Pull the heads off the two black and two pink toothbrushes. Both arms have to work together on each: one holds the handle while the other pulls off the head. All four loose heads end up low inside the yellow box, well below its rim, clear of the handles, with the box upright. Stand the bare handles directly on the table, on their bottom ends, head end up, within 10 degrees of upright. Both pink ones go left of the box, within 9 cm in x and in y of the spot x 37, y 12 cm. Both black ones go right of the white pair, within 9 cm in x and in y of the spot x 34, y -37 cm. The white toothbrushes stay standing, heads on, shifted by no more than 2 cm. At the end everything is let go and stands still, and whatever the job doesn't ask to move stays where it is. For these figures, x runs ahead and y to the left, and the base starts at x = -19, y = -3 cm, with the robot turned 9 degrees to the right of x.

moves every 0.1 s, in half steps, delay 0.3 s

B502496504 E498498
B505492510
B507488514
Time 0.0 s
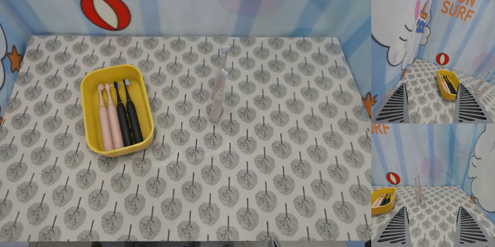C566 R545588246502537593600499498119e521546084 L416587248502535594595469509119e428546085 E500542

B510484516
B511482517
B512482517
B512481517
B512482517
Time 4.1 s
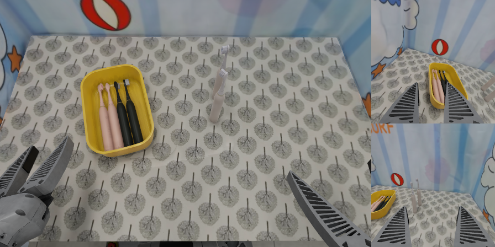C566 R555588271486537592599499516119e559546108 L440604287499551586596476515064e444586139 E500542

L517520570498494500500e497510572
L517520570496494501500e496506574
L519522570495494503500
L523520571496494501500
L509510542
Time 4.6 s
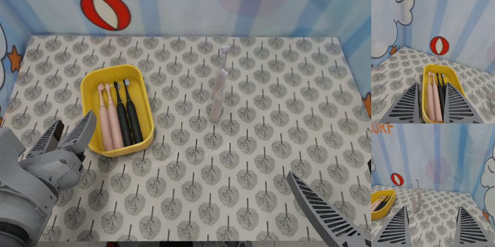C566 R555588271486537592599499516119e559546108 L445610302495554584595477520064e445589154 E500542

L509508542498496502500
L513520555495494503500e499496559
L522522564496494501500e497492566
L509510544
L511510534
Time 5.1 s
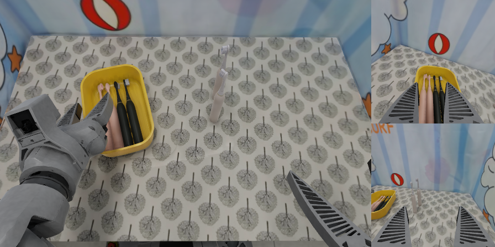C566 R555588271486537592599499516119e559546108 L451616316491557581595479525064e448589169 E500542

L515516533498498502500
L513518530
L508512528
L505512521500496502500e486496522
L503508517e485496518
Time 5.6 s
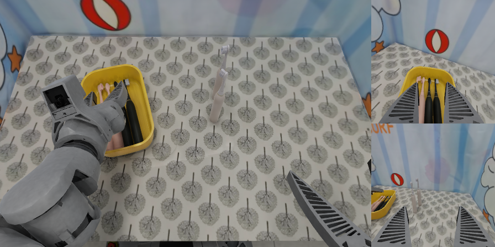C566 R555588271486537592599499516119e559546108 L455620326489559580594480527064e448588178 E500542

L498508512
L501508508
L503508509
L503508509
L503508509
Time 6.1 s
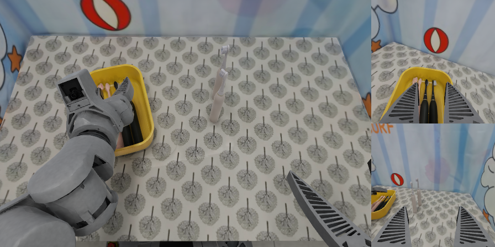C566 R555588271486537592599499516119e559546108 L457622329488559580594481528064e447587182 E500542

L503508509e484496510
L499504506e484498510
L491502503
L494500501
L496500501
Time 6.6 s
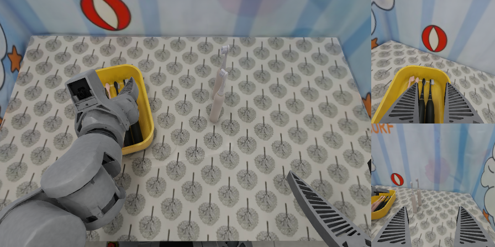C566 R555588271486537592599499516119e559546108 L458624330488559580594481528064e446586183 E500542

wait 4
R500502500500500500460 L499514506496500499460
R500502500500500500460 L500526510492500497460
R500502500500500500460 L505540519490502496474
R500502500500500500476 L508552526488502496500
R500502500500500500485 L508546528490502496500
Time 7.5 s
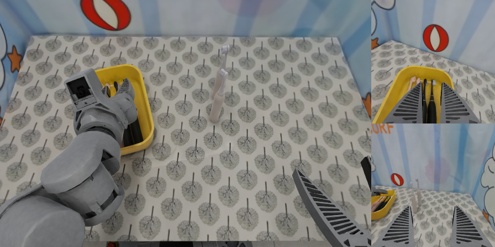C566 R555587271486536592599499516087e559546108 L457626331488560579594481529032e445586185 E500542

Re516500501 L508532528
Re518500501 L504526523e482490523
L501526518e481490519
L494524513500502502493
L502522511500504500493
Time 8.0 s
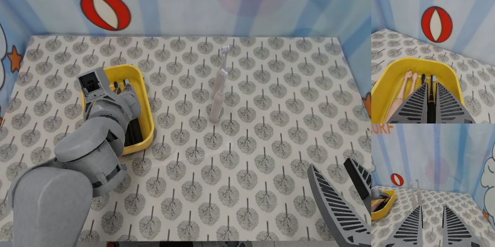C566 R555588271485536592599499516050e560546107 L459638337491566575594480529018e444583193 E500542

L505516507
L506514501
R489502504497496504500 L504510499
R481504507495490505500 L503508496
R457502513494480511500 L503508496498502500489
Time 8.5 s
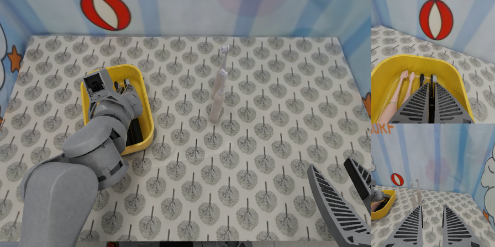C566 R555588271486536592599499516050e561547108 L459641339491565575594480528011e441582195 E500542

R440500519494474515500 L503508496498502500489
R431500525493470517500 L503508496498502502494
R427502527491468519500 L503508496498502502494
R427502527491468519500e553590600 L501498496498502500494
R427500527493468519500e554580606 L499488494
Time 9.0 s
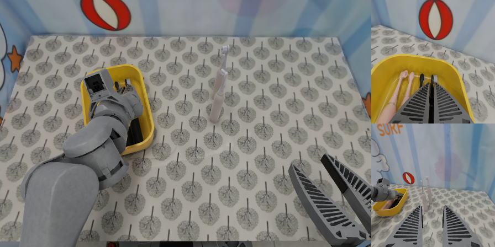C566 R546589273469540586595509530050e566557115 L459642339492565575594480528007e441582195 E500542

R429502527491468519500 L493460495502502500494
R431502527491468519500 L491438494506504501494
R458498520496480510500 L493460495
R467498517497484508500 L495462491506506501494
R451502512494478511500 L496444485512508502494
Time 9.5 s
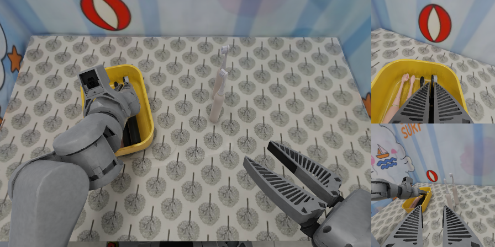C566 R526591278436538567577531555050e577577140 L458634339493564576595480526007e440582194 E500542

R451502516494478511500 L496440485514510502494
R450502518494478513500 L504446476516514503494
R445502517494476515500 L509442469522516503494
R455502515494478511500 L511452469520514503494
R455500517494478511500 L510454465520514503494
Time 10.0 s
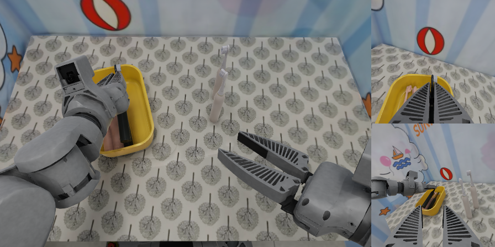C566 R516592282423534554564541566050e582583158 L456620336498556583596479517007e434584186 E500542

R447500516492476513500 L512446463524518504494
R455498517494480511500 L507456467519516505494
R456498519496480514500 L508456465519514505494
R448500518494476515500 L510444465524516504494
R458498520494480511500 L507454467522514503494
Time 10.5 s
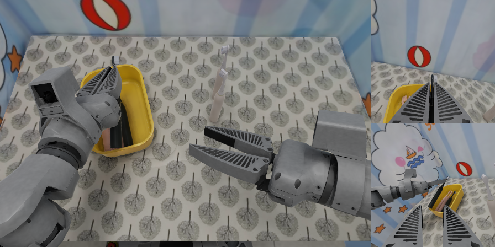C566 R504594285411528535545552573050e585585176 L460606329510539592598479499007e424584172 E500542

R460496524496480512500 L507456467521514505494
R450498520496476514500 L512446463524518504494
R460500524496480510500 L509452467520516503494
R459492526496482510500 L509454467520514503494
R450492520496480512500 L514444464524516504494
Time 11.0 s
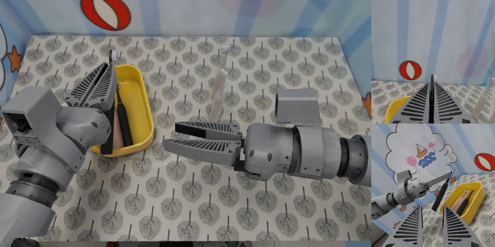C566 R491595287403517514522561576050e583584193 L463592321522520595597484481007e415581160 E500542

R454490521496484510500e487480571 L511452467522514503494
R459480518499490506500e494482550 L511462471517512505494
R467476515502496502500 L508468475515512505494
R466476509500496502500 L507470479514510502494
R467482501 L507478483510508502494e500498486
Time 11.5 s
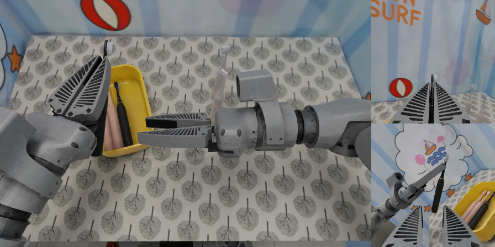C566 R480594290400509499506566575050e579582209 L465579314534503594594490467007e410577151 E500542

R473486502500496502500 L506482485508506503494
R484492497e506492513 L504492490506504503494
R480486499e508492511 L506486489508504501494
R475482504 L506478485510506502494
R478484498 L504486488508506501494
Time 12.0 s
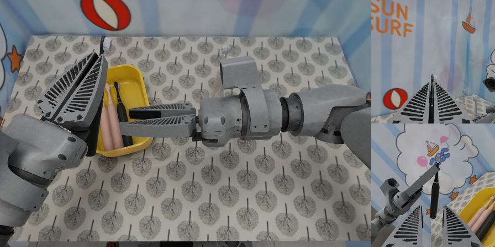C566 R474590291400507497502566575050e577580213 L467573310540495592592495460007e408576149 E500542

R489492494 L501498496
R495498495
R496500497
R496500497
R496500497
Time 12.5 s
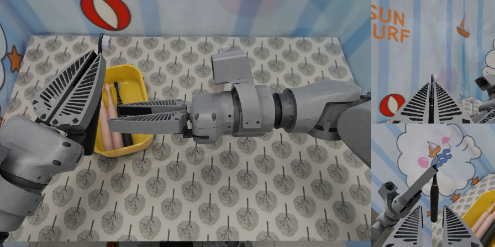C566 R471587292400507497503565576050e577580215 L467570308542491590590497457007e408575148 E500542

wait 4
R488502500
R477504502
R461508504498498498500
R448512508
R448508508
R453504505
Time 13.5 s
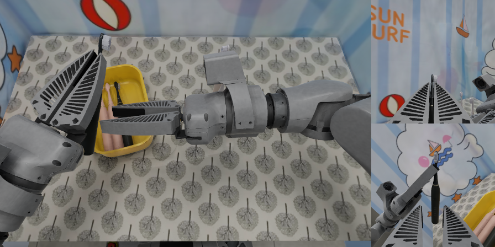C566 R466588291400508496502566575050e574580216 L467570308543491590590497457007e408575148 E500542

R465502503
R475502502
R489504504500500498487
R497502506500500498487
R501504504500500500494
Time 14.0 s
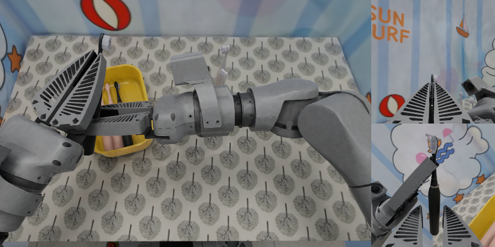C566 R456589291400508495502567575050e568580218 L467570308543491590590497457007e408575148 E500542

R502506502
R502504502
hold
R500500502502500500463
R500500500502500500463
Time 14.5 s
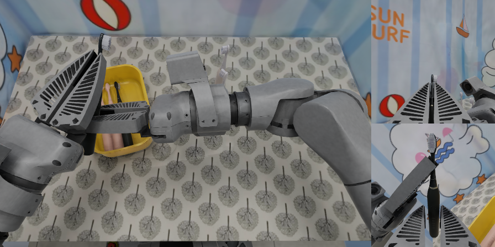C566 R455589292400508495502567574036e567579218 L467570308543491590590497457007e408575148 E500542

R500500500500500500474
R500500500500500500474
R500500500500500500474
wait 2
L503498505
L505492509
L508484515
L509474522
L510470526
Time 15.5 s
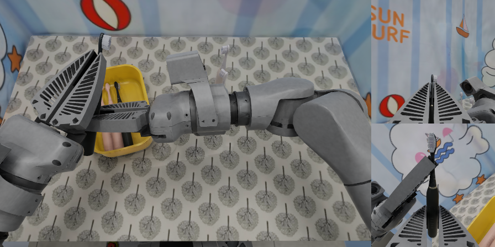C566 R455590292400509496503566575026e567579218 L467570308543491590590498457007e408576149 E500542

L512468528
R516502501 L506486525494496497494
R532500501 L498506524490494496494
R556504507503506496490 L493526531485492494494
R571508509505512493490 L489536541481488491494
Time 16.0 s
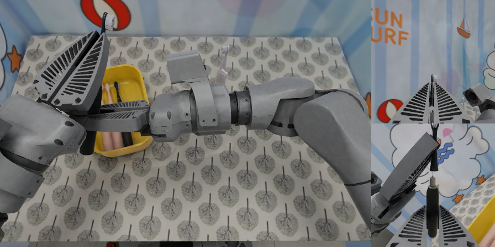C566 R456589292400508495502566575026e569580217 L469565314541493591591497458007e408577154 E500542

R562514506503510492490 L492532537483488493494
R560520504504514490490 L490534537483488493494
R569522509508520487490 L489540541481488493494
R564524502508518487490 L492540539481488491494
R564526502508518487490 L493544529481488491494
